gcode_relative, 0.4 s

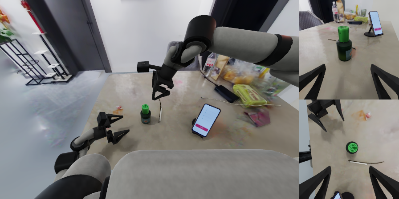R 396 37 251, 1 41 -91, 100 -2 1, 76. L 330 189 94, 48 -86 -17, -87 -49 0, 89. Base. Camera 64 58 543, 70 0 -72, -1 -100 -1

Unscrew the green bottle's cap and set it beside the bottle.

T1 G91 G1 X6.9 Y22.2 Z-39.9 A-12.8 B0.7 C-0.1 S60.5
T2 G91 G1 X21.3 Y-31.5 Z-21.8 A-2.8 B-0.9 C-0.7 S89.9
